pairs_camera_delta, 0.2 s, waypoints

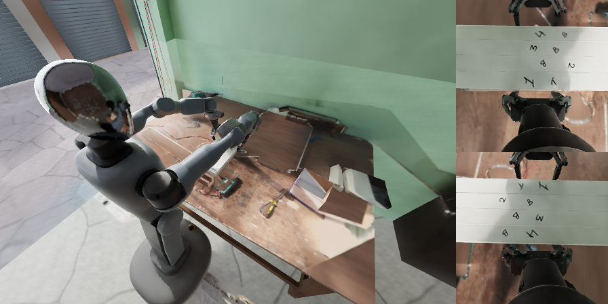R 99 -31 1229, -18 61 78, 53 -61 59, 102. L -73 -109 1308, 17 76 62, -54 60 -59, 103. Camera 874, 0 -70 -72

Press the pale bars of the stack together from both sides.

R: position x=-4 y=-3 z=+2 rotation rx=+0.5 ry=-0.2 rz=+0.2 grip=+1 | L: position x=+7 y=+4 z=-5 rotation rx=-0.3 ry=+0.5 rz=+0.0
